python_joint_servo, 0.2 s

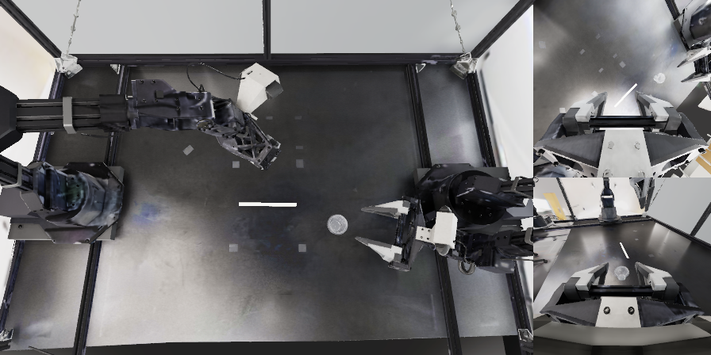R joints 66 12 77 83 -79 -1, -60 -213 103, 26 95 -20, 97 -26 0, 60. L joints 12 6 12 -2 49 -36, 91 11 174, 6 -40 -91, -67 -69 26, 60. Camera -158 -10 809, 28 2 -96, 1 -100 -1
right.servo_j([1.156, 0.215, 1.352, 1.444, -1.378, -0.014])
right.gripper.move(0.060)
left.servo_j([0.204, 0.097, 0.210, -0.028, 0.849, -0.622])
left.gripper.move(0.060)

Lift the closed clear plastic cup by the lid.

right.servo_j([1.180, 0.261, 1.335, 1.478, -1.368, 0.023])
left.servo_j([0.229, 0.192, 0.017, -0.048, 1.073, -0.700])
